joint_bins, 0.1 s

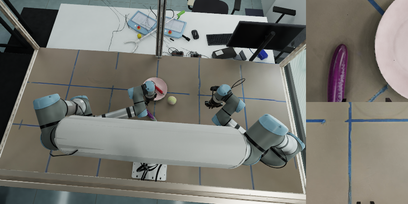R joints 53 -89 124 -94 123 48, 405 -439 209, 0 0 -100, -1 -100 0, 17. L joints -32 -139 -83 -91 -112 -115, 456 41 90, 0 0 -100, 72 -69 0, 60. Camera -165 -14 1645, 37 2 -93, 7 -100 1

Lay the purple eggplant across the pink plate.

128 128 128 128 128 128 49 130 130 124 129 129 127 176
